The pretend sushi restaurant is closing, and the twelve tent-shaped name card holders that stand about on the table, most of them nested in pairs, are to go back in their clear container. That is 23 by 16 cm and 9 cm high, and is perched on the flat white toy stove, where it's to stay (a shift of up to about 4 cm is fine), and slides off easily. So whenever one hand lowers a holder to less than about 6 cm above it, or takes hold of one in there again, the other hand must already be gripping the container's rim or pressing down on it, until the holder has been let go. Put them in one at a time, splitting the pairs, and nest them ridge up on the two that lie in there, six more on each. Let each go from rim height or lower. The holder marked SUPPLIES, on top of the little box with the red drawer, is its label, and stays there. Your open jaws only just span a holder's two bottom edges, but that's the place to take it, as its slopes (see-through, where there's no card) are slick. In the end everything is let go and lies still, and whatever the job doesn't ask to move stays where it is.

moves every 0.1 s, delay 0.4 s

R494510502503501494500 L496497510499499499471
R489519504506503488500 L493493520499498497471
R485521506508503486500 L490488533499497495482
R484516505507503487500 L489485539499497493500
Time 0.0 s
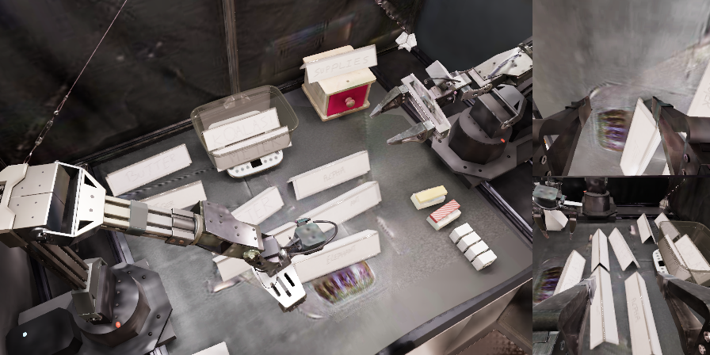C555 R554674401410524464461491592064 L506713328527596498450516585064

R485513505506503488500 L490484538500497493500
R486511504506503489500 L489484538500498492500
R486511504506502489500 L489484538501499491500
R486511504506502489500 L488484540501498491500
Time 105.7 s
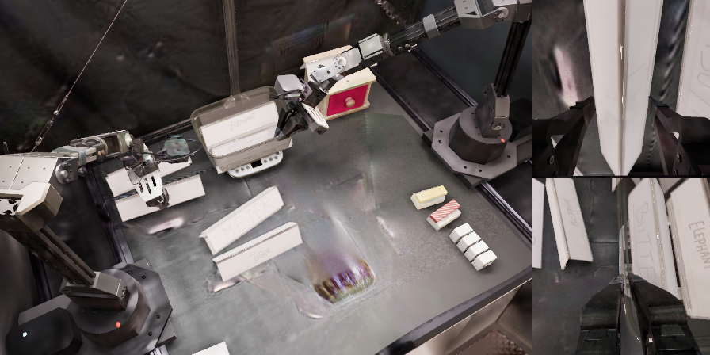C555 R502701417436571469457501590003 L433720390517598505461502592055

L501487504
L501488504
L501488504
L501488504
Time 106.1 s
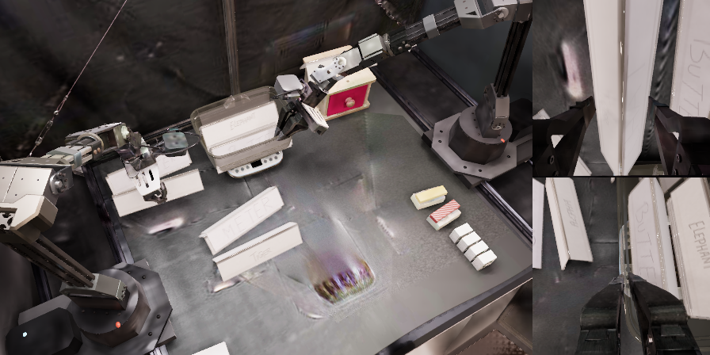C555 R502701417436571469458501591003 L433716390517598505461502592055

L501491504
L501493504
L501494504
L501495504
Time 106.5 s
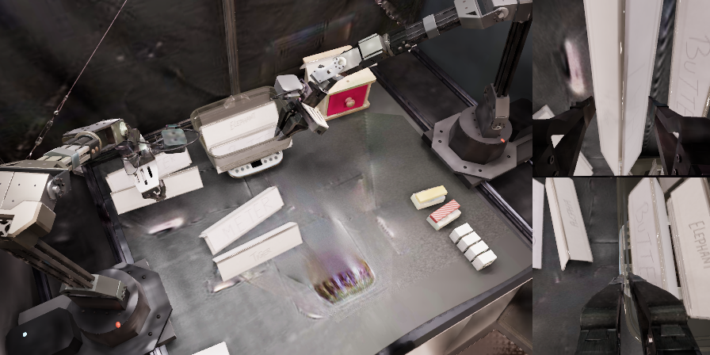C555 R502701417436571469458501591003 L433713390517598505461502592055

L501496504
L501496504
L501497503
L501497502
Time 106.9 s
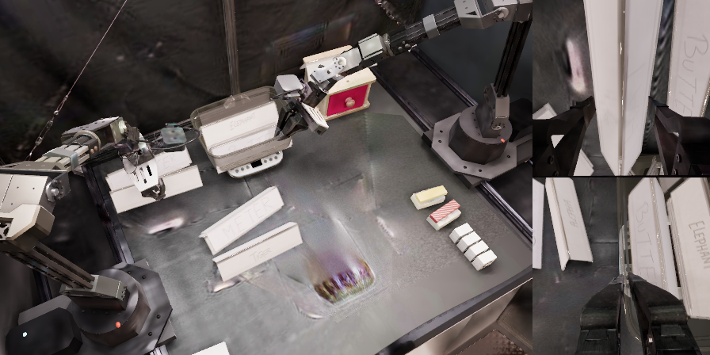C555 R502701417436571469458501591003 L433712390517598505461502592055

hold
hold
hold
hold
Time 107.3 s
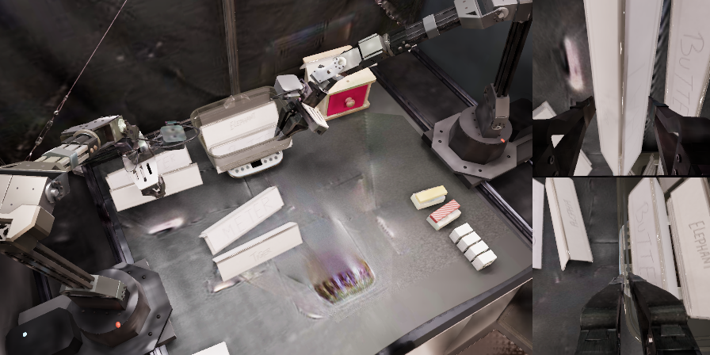C555 R502701417436571469458501591003 L433712391517598506461501592055

L501509500
L501519499
L501528498
L500532494497500500490
L500530493496501500490
L499525493497501500490
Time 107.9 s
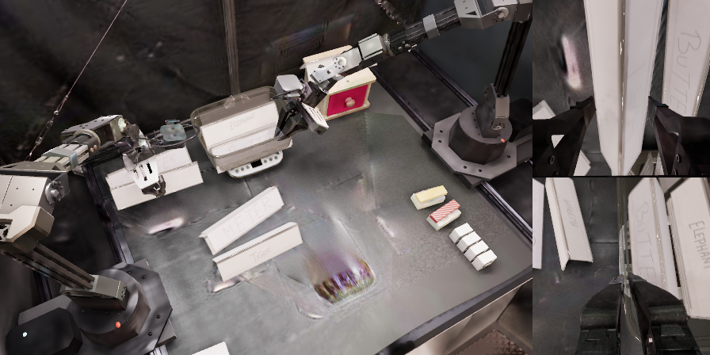C555 R502701417436571469458501591003 L433712393517598509460499592055

L499521492
L499519491
L498517491497500500490
L498516491497500500490
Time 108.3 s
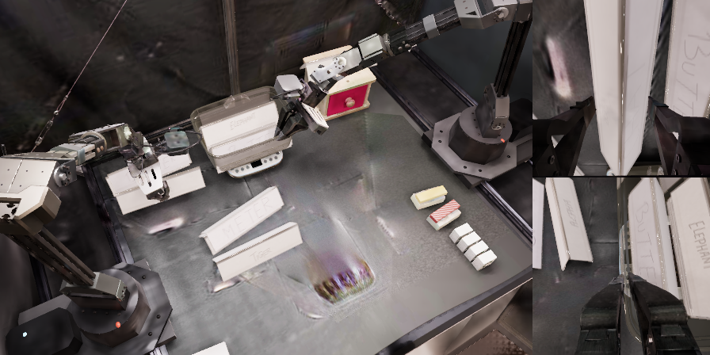C555 R502701417436571469458501591003 L433720394517598508460500592055

L498512491
L498509491497500501514
L498508491497500501511
L498507492497500500509
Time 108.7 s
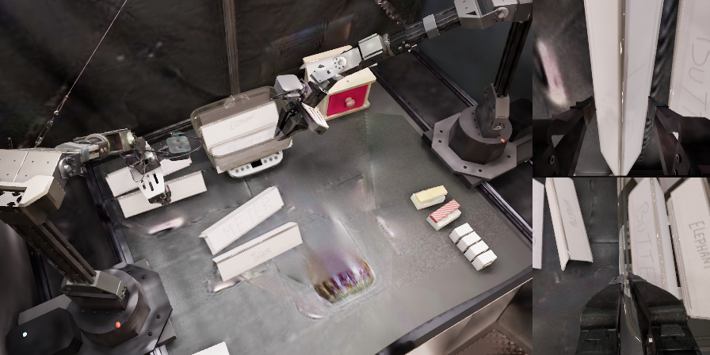C555 R502701417436571469458501591003 L433724394517598508460500592055

L499507492
L499507491
L498505493
L499504495
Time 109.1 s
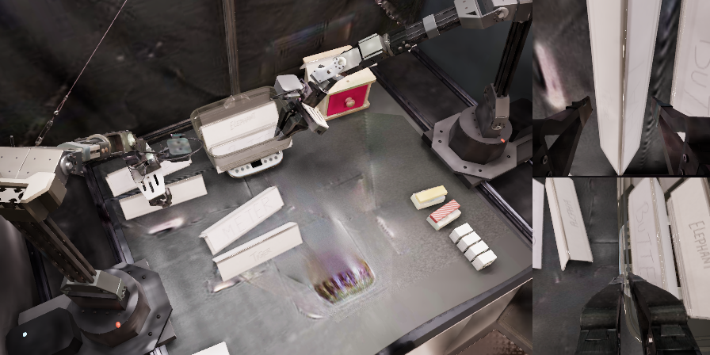C555 R502701417436571469458501591003 L433725393517598508460500592064

L499504498
L499506498
L499507498
L500508497
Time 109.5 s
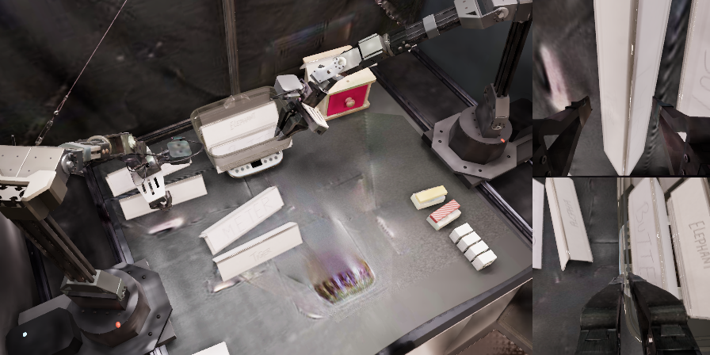C555 R502701417436571469458501591003 L433726392517598506460502592064

L500506497
L500503497
L500502497
L500502497
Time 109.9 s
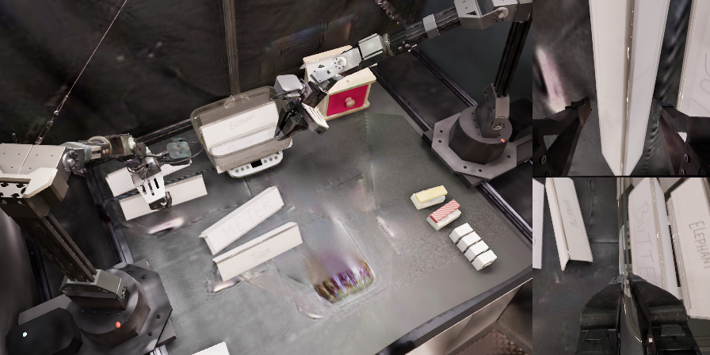C555 R502701417436571469458501591003 L433728392517598506460501592064

L500502497
L500501498
L500501498
L500501498
L500501498500501500460
L500501498500501500460
L500501498500500500460
L500501498500500501460
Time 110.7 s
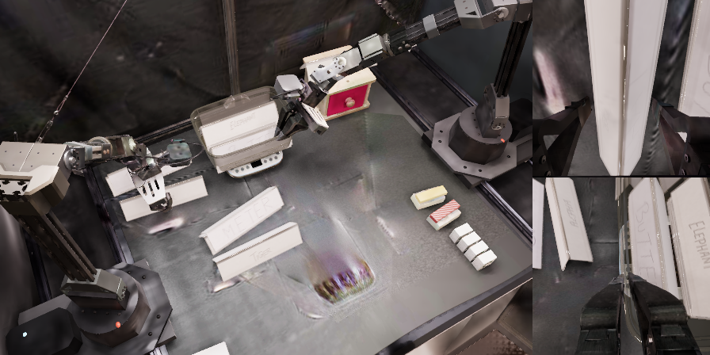C555 R502701417436571469458501591003 L433728392517598506460501592064

L500501498499500501460
L500494498
L500488498
L501472499
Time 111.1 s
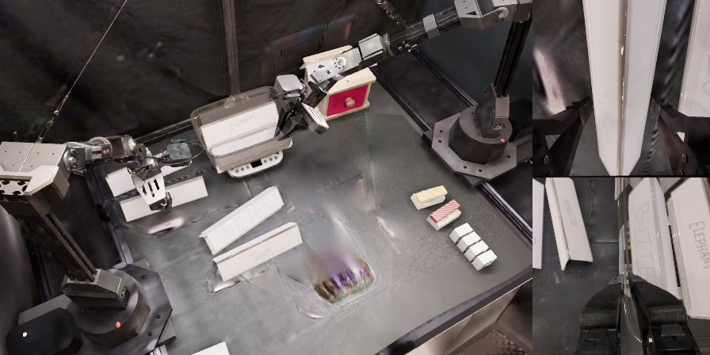C555 R502701417436571469458501591003 L433728392518598506460501592062

L501457503
L501442509504501500490
L500433512504501500490
L497429518505500500490
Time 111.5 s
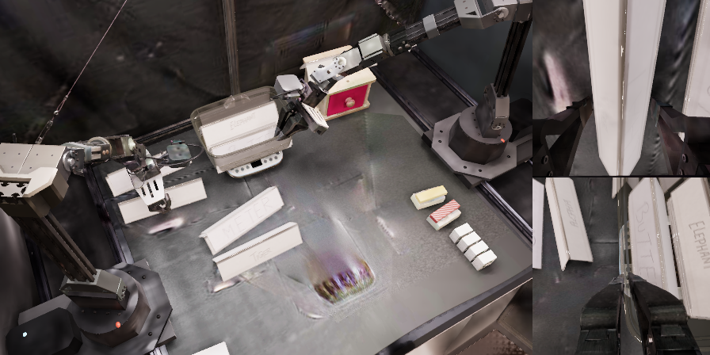C555 R502701417436571469458501591003 L433727390517599503460504592062

L495429521506499501490
L501439533507498502490
L508448544508498502490
L520466544507499502490
